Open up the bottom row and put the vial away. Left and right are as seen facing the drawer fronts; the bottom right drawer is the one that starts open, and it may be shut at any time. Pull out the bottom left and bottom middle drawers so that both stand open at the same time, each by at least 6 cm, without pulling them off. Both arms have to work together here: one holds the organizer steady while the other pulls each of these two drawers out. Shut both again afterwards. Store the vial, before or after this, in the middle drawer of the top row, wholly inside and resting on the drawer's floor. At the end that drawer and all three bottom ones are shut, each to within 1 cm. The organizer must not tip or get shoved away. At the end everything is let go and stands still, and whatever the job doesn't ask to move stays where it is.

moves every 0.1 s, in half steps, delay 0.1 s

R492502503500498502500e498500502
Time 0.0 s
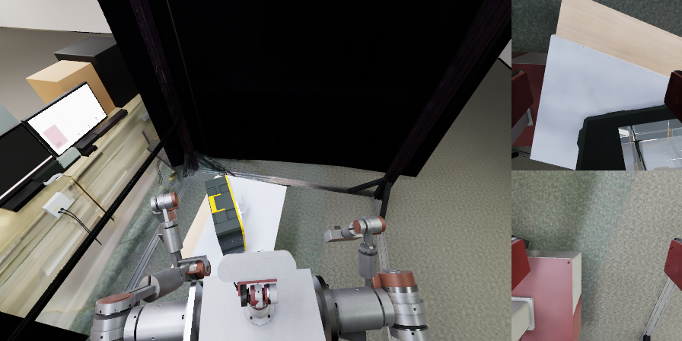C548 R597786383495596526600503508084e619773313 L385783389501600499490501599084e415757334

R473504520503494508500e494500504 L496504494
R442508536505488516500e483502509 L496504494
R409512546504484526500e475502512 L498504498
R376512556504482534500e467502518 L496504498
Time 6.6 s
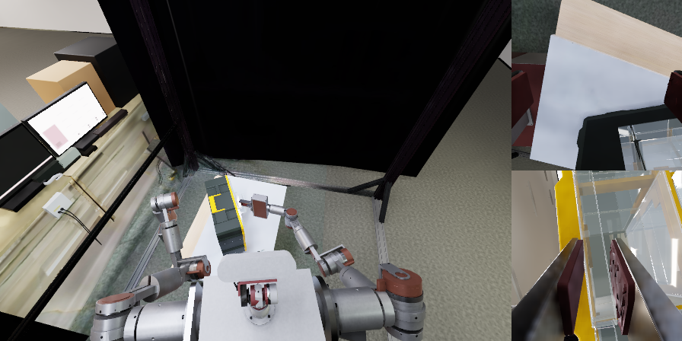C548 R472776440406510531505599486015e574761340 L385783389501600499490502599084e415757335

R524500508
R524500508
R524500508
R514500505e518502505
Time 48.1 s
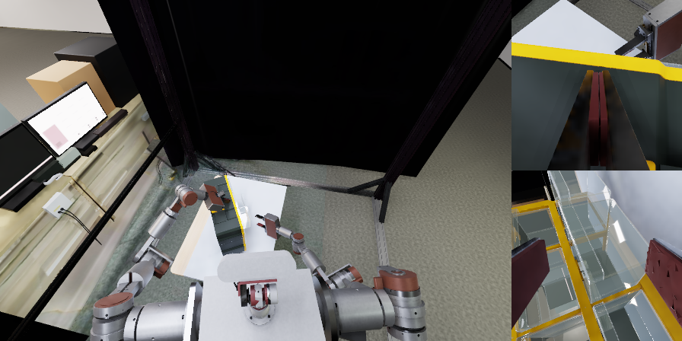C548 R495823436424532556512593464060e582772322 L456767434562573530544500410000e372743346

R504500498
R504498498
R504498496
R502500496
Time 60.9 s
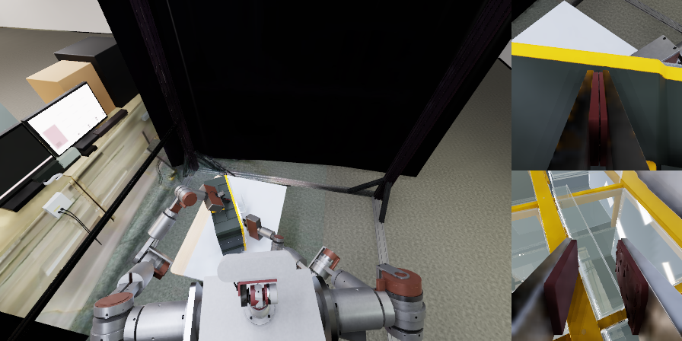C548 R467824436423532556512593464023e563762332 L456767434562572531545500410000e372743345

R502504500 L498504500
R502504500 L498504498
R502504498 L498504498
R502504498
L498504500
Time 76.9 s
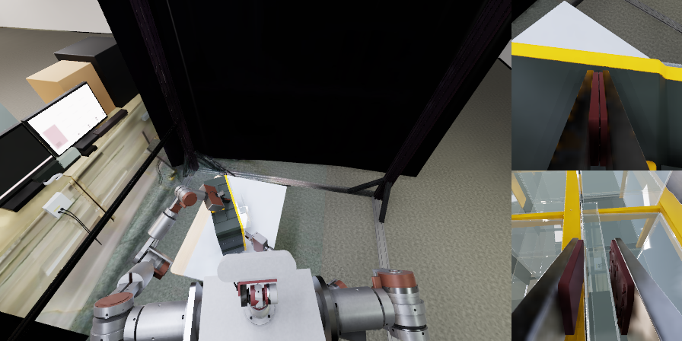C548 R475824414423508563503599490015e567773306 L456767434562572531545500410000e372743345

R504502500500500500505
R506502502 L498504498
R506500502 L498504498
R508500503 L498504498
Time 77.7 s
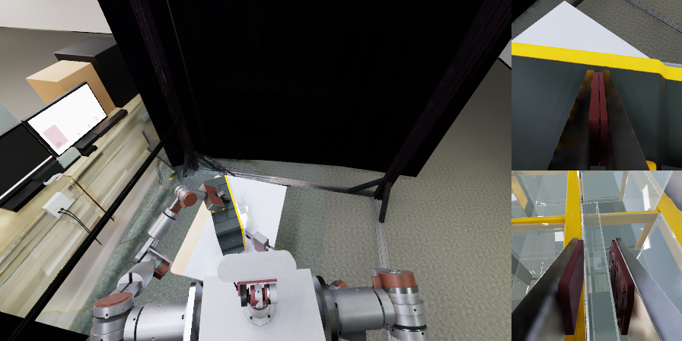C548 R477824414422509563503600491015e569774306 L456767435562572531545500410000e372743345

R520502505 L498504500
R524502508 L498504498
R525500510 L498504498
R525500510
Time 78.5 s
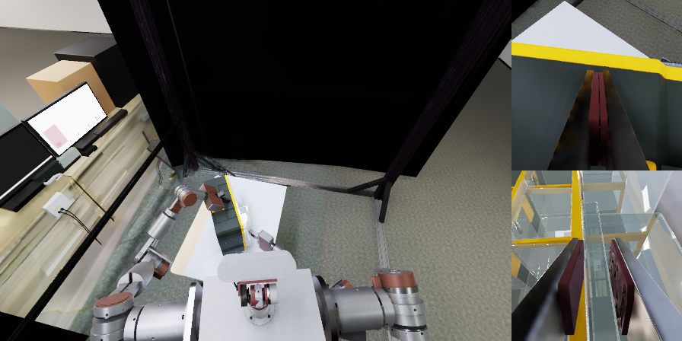C548 R484824417423509563503600491015e574775307 L456767435562572531545500410000e372743345

R516500505
R516502505 L498504498
R514500505 L498504498
R512500503 L498504500
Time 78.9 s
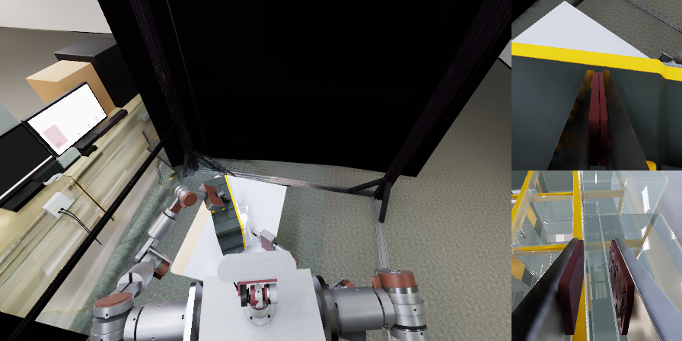C548 R487824418423508563503600491015e576776307 L456767435562572531545500410000e372743345

R512500503 L498504500
R512500505 L498504498
R510500503 L498504498
R508500503 L498504498
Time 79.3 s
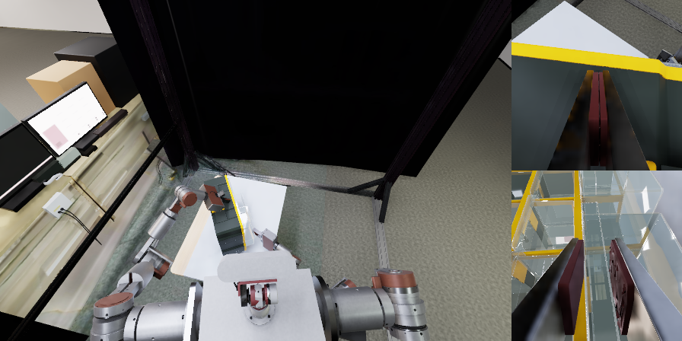C548 R490824419423509563503600491015e578776307 L456767435562572531545500410000e372743345

R508500503
R508500503 L498504498
R506502500 L498504500
R504500500 L498504500
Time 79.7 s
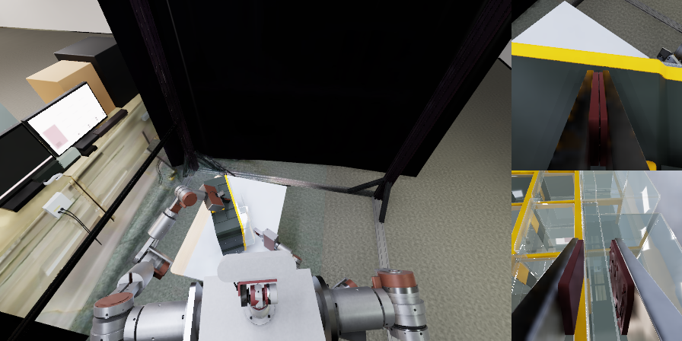C548 R491824419423509563503600491015e579776307 L456767435562572531545500410000e372743345

R506500502 L498504498
R506500502 L498504498
R506500500 L498504498
R506500500 L498504498
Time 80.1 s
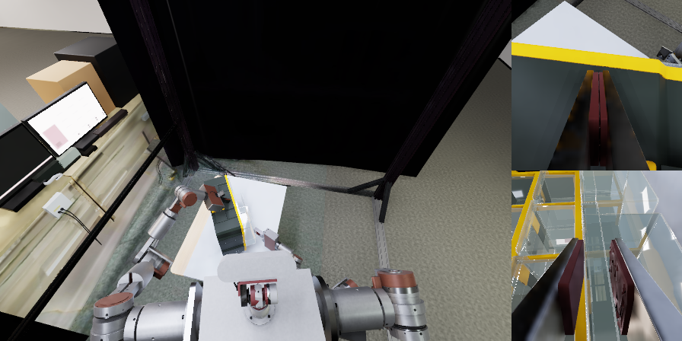C548 R492824419423509563503600491015e579776307 L456767435562572531545500410000e372743345

R506500502 L498504498
R506500502 L498504498
R504500502 L498504498
R506500500 L498504500
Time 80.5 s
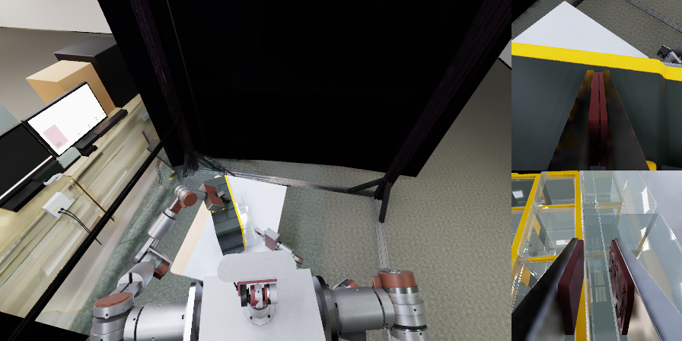C548 R493824420423508563503600491015e580776307 L456767435562572531545500410000e372743345

R506500500 L498504498
R506500502 L498504498
L498504500
L498504498
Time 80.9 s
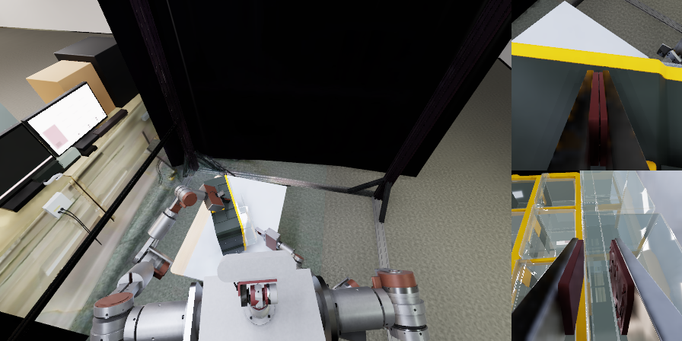C548 R494824420423509563503600491015e580776307 L456767435562572531545500410000e372743345

hold
L498504498
L498504498
hold
L498504498
L498504498
L498504498
L498504498
hold
L498504498
L498504498
L498504498
R488500497 L498504500
R476502492
R473500490 L498504498
R475500490 L498504498
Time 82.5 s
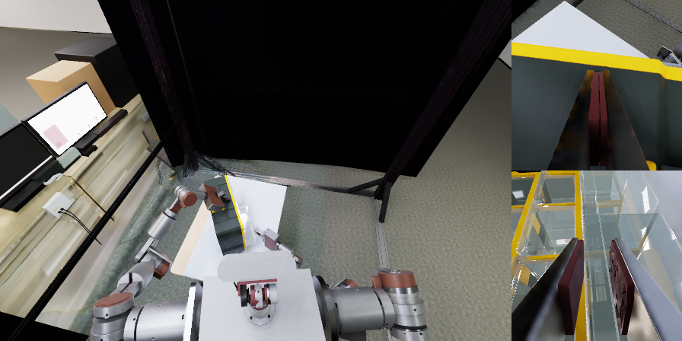C548 R490824419423508563503600491015e578776307 L456767435562572531545500410000e372743345

R474502492 L498504498
R472500492 L498504498
R474500492 L498504498
R474500492 L498504498
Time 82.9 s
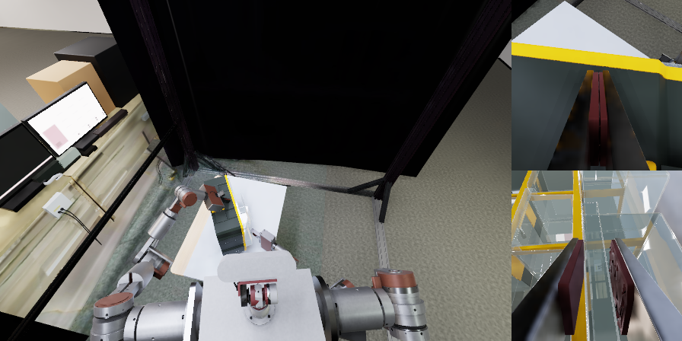C548 R485824417423508563503600491015e574775307 L456767435562572531545500410000e372743345

R472500492 L498504498
R473500490 L498504498
R473500490 L498504498
R474502492 L498504498
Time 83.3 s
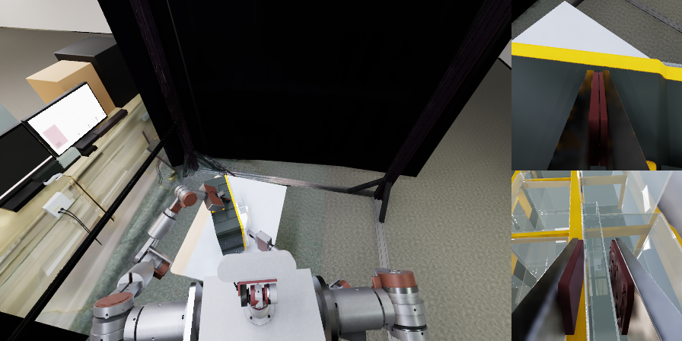C548 R479824415423508563503600491015e570774306 L456767435562572531545500410000e372743345

R480500495 L498504498
R484498495 L498504498
R486498495 L498492498
R486498495 L498482498
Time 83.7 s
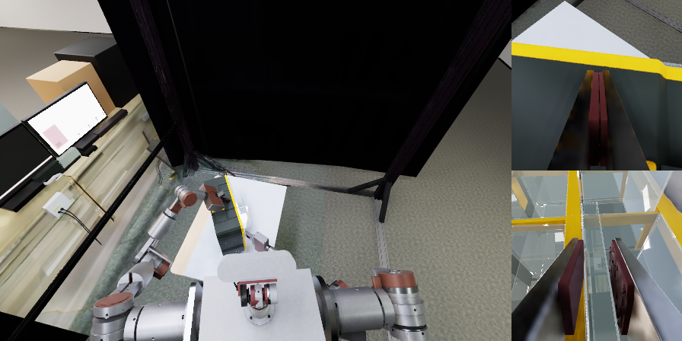C548 R476824414423509563503599491015e568773306 L456767434562572531544500410000e372743345

R492498497 L500486500
L500486502
L500480500
L500482500
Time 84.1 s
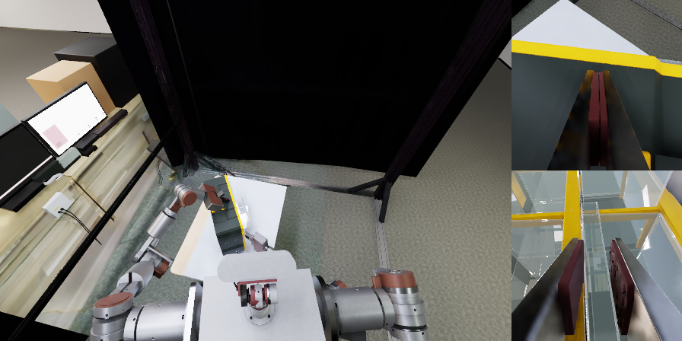C548 R475824414423509563504599490015e567773306 L455765434561573530544500410000e371742346

L496486500500500500540
L492486497500498500540
L492486497500498500529
L494490498500500500507
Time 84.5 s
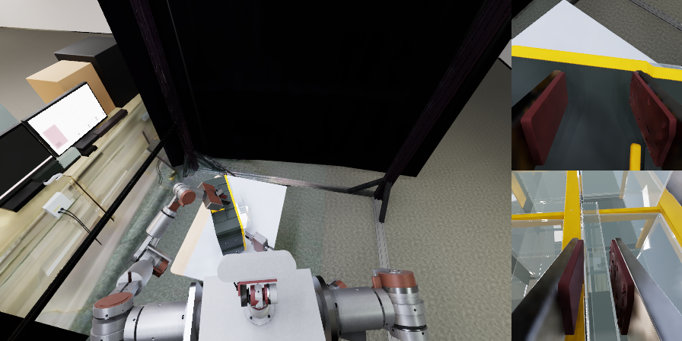C548 R475824414423509563504599490015e567773306 L455762433561573530544500410044e370741347

L496490498
L496490500
L494490500
L494492498
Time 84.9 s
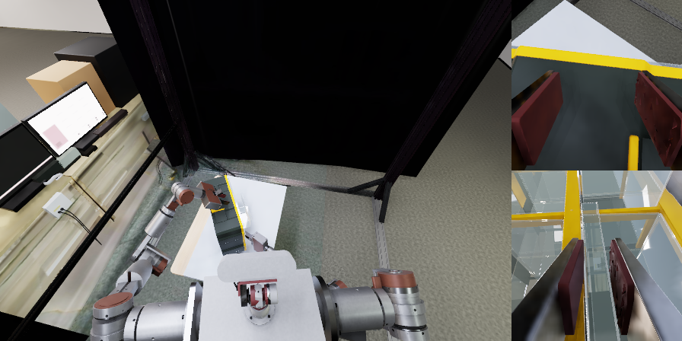C548 R475824414423509563504599490015e567773306 L453760433561573530544500410045e370740347

L496492498
L498494500
L498494500
L498496500
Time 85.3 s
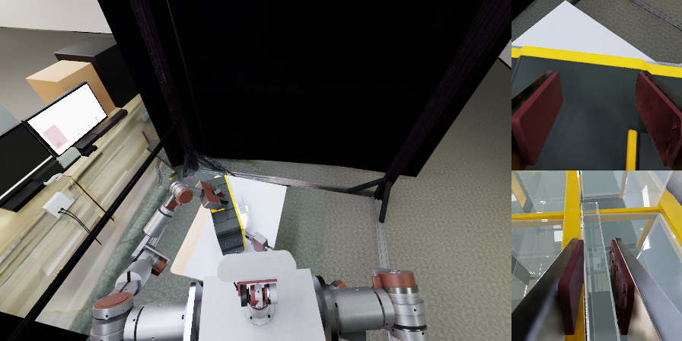C548 R475824414423509563504599490015e567773306 L453759433561573530544500410045e369740347

L498496500
L496494498
L496494498
L498496500
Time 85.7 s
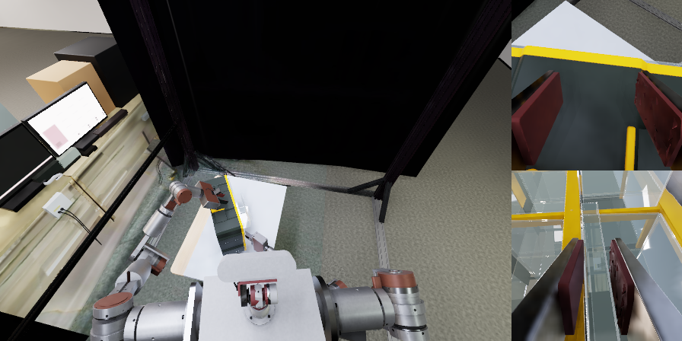C548 R475824414423509563504599490015e567773306 L452758432561573530544500410045e368739347

L498496500
L498494500
L498494500
L498496500
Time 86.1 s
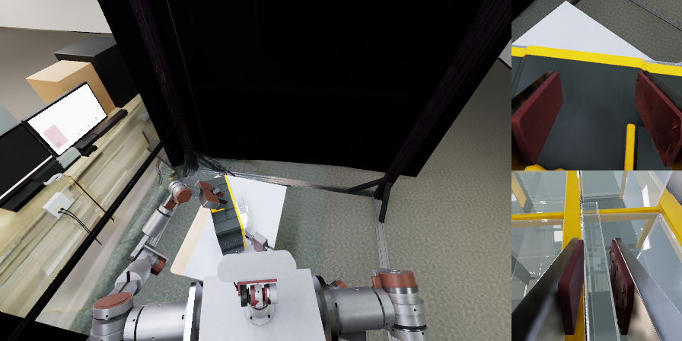C548 R475824414423509563504599490015e567773306 L451758432561573530544500410045e368739347

L498496498
L498494498
L498496500
hold
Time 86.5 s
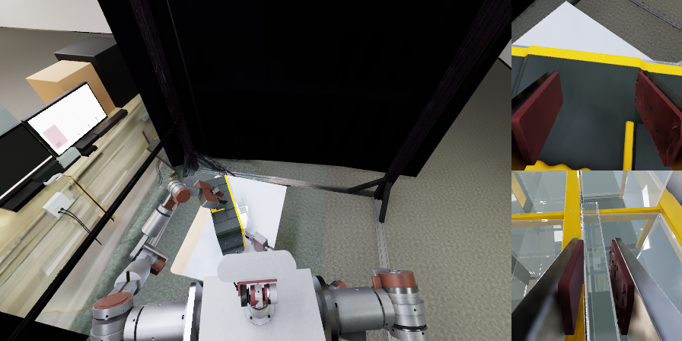C548 R475824414423509563504599490015e567773306 L451757432561573530544500410045e368739347

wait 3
R500500496
R500500494
R501500492
R501500492498502500500
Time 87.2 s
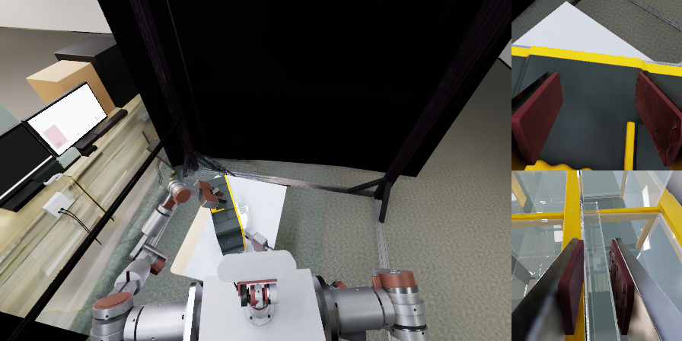C548 R475824413423509563504599490015e567773305 L451757432561573530544500410045e368739347

R502500494
R502502494
R500500494500502500500
R500500494e491498489
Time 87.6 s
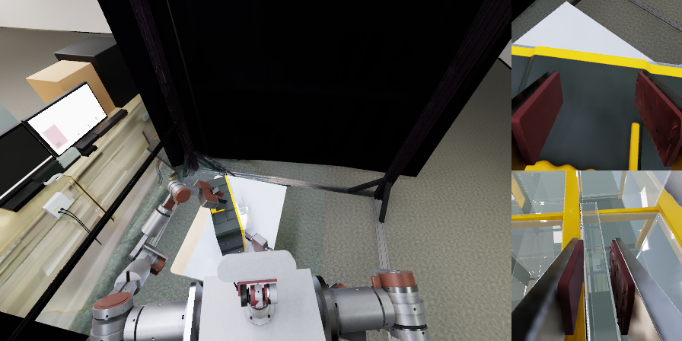C548 R475824412424510564504599490015e567774303 L451757432561573530544500410045e368739347

R500500494
R500500494
R500500496500502502500
R500500496
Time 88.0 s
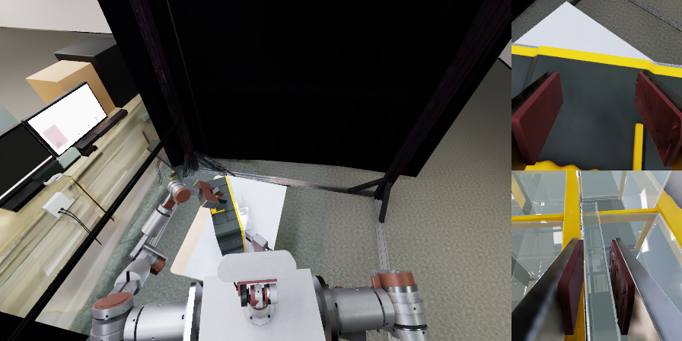C548 R476824411424509565504599490015e566774301 L451757432561573530544500410045e368739347

R500498496
R500500494
R500500496
R500498496500502500500
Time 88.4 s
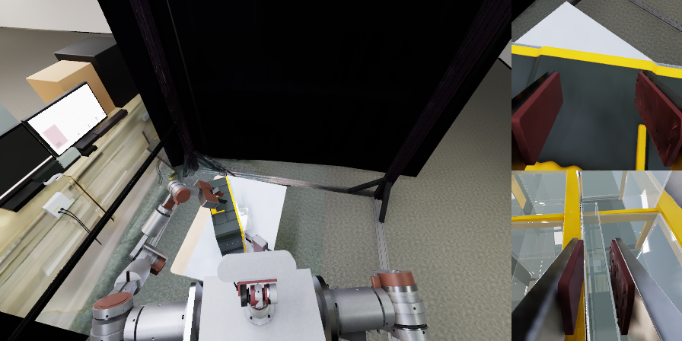C548 R476824410425509565503599490015e566774300 L451757432561573530544500410045e368739347

R500500496
hold
hold
hold
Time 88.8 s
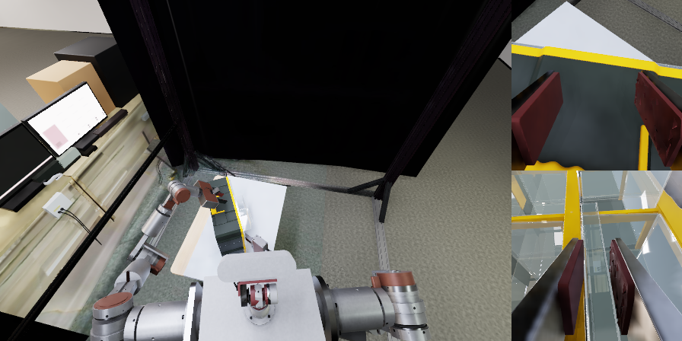C548 R476824410425509566503599490015e566774299 L451757432561573530544500410045e368739347

hold
R500498498
R498498496500502500500
R498502496
R498500496500502500500
R498500496
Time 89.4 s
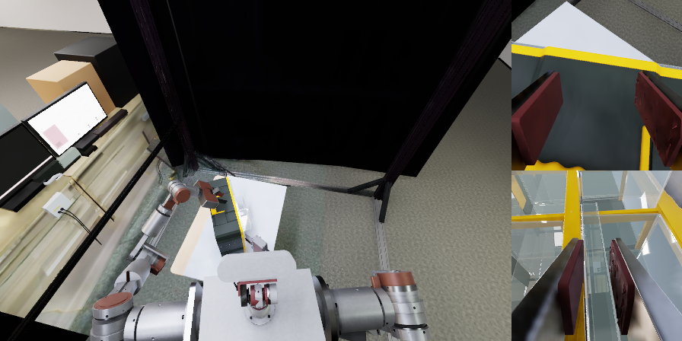C548 R475824409426509567503599490015e565774297 L451757432561573530544500410045e368739347

R496500496500504500500
R496498496
hold
hold
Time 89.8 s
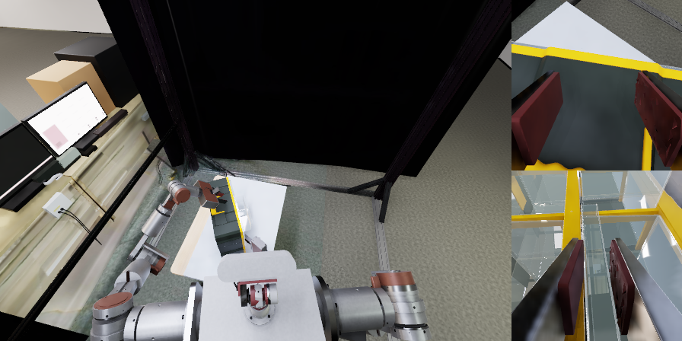C548 R475824408427509568503599490015e564773296 L451757432561573530544500410045e368739347

hold
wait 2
R500500500500500500523
R500500500500500500523
R500500500500500500509
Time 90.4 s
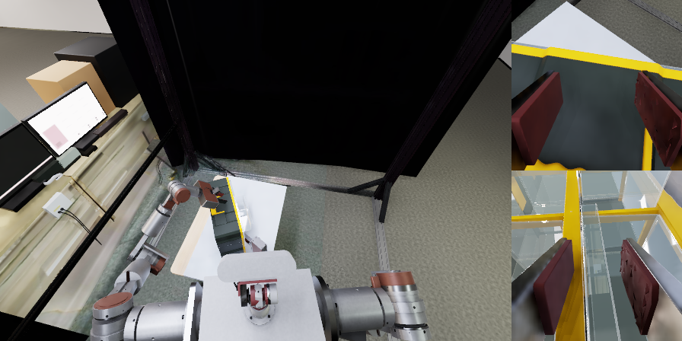C548 R475824408427509568503599490037e564773296 L451757432561573530544500410045e368739347

hold
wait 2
R510500499
R518500495
R514500497
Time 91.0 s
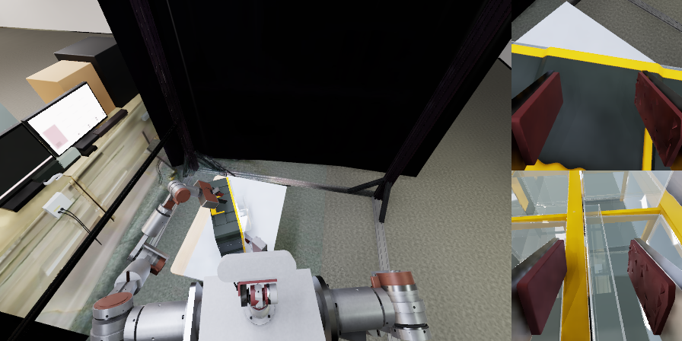C548 R476823408427509568502599490037e565774295 L451757432561573530544500410045e368739347

R512500495
R516500495
R514502497
R512500499500500500540
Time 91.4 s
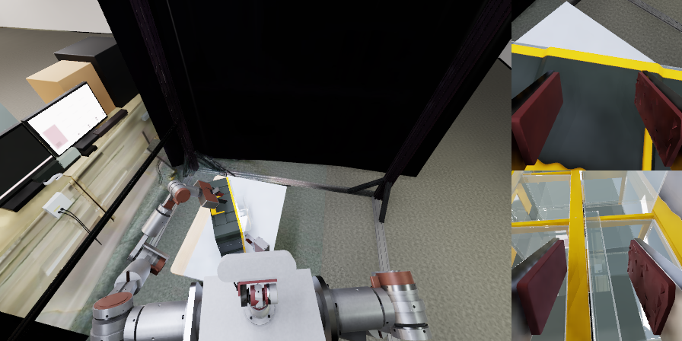C548 R479823407427509568502599490037e568775293 L451757432561573530544500410045e368739347

R512496501500500500540
R514496501500500500527
R512498501500500500507
R510500501
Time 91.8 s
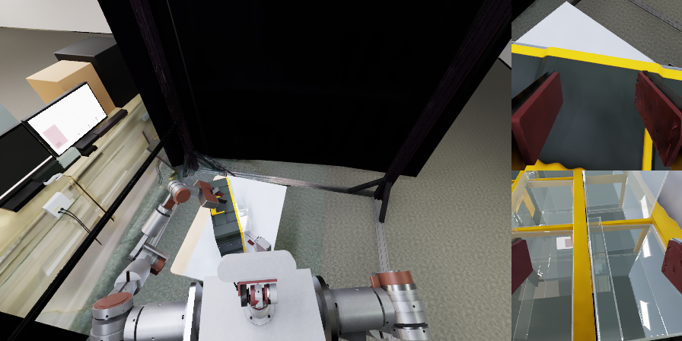C548 R482822407427509568502599490083e570776292 L451757432561573530544500410045e368739347

R510498501
R508498501
R508500501
R508498501
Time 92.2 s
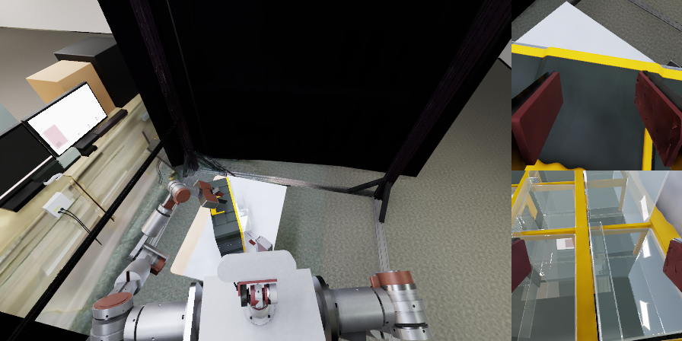C548 R483822407427509568502599490083e571776292 L451757432561573530544500410045e368739347

R508498501
R506500500
R504500500
R504498500
